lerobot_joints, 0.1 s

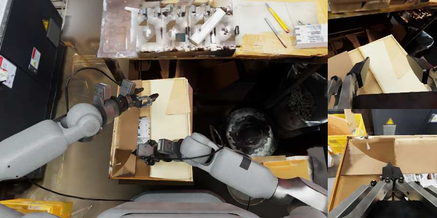R joints -48 61 -31 111 7 -36 -30, 240 172 -98, 5 76 -65, 100 -7 0, 0. L joints 11 -21 50 -120 -95 17 -17, 453 101 6, 51 -54 -67, -44 -83 33, 66. Camera 134 4 846, 29 5 -96, 1 -100 -5
{"right_j1.pos": -48.4, "right_j2.pos": 60.6, "right_j3.pos": -31.3, "right_j4.pos": 110.6, "right_j5.pos": 7.3, "right_j6.pos": -36.4, "right_j7.pos": -30.0, "right_grip.pos": 0, "left_j1.pos": 11.4, "left_j2.pos": -21.0, "left_j3.pos": 50.3, "left_j4.pos": -119.9, "left_j5.pos": -95.1, "left_j6.pos": 17.1, "left_j7.pos": -16.8, "left_grip.pos": 66}

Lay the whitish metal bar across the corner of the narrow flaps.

{"right_j1.pos": -48.4, "right_j2.pos": 60.6, "right_j3.pos": -31.3, "right_j4.pos": 110.6, "right_j5.pos": 7.3, "right_j6.pos": -36.4, "right_j7.pos": -30.0, "right_grip.pos": 0, "left_j1.pos": 4.8, "left_j2.pos": -27.6, "left_j3.pos": 47.1, "left_j4.pos": -120.2, "left_j5.pos": -98.7, "left_j6.pos": 24.6, "left_j7.pos": -24.3, "left_grip.pos": 66}
